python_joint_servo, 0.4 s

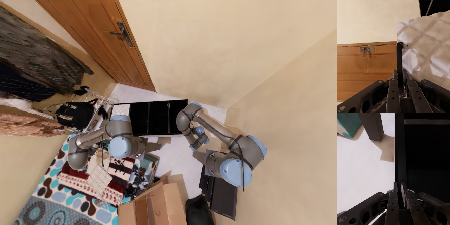R joints -40 -204 -105 58 113 -49, 229 -75 342, -10 49 -87, 98 20 0, 11. L joints 26 -196 -33 -138 45 276, 86 867 525, 95 -32 8, 9 2 -100, 13. Camera 71 -20 1598, 31 15 -94, 18 -98 -10
right.servo_j([-0.702, -3.557, -1.831, 1.013, 1.977, -0.850])
right.gripper.move(0.011)
left.servo_j([0.452, -3.424, -0.569, -2.402, 0.780, 4.818])
left.gripper.move(0.013)

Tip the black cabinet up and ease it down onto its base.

right.gripper.move(0.010)
left.servo_j([0.447, -3.411, -0.587, -2.396, 0.779, 4.816])
left.gripper.move(0.000)
